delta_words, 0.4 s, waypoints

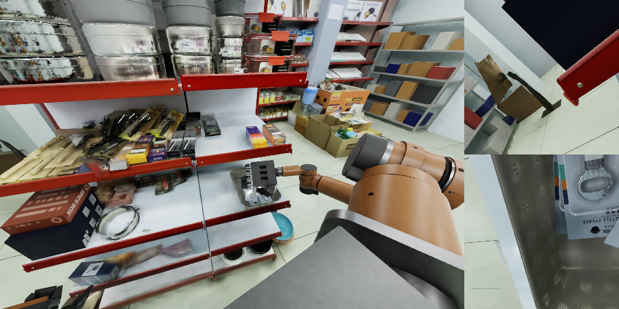R 116 664 642, 1 92 39, 84 21 -51, 51, tips -95 -72 150, -108 -130 151, -79 -143 151, -37 -90 42, -19 -109 35. L -715 770 174, -70 38 60, 68 10 73, 151, tips -95 46 167, -183 208 114, -159 232 111, -37 91 42, -19 109 34. Base. Head -29 34. Camera 426, 0 56 83, 100 0 0

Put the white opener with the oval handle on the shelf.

R right 5 up 23 near 1 tipnear 3 tipleft 4 close 1t500500500m499499500r500500500l500500500 L right 0t501500500i501500501m500500500r500500499l500500500 B500500500 E500500
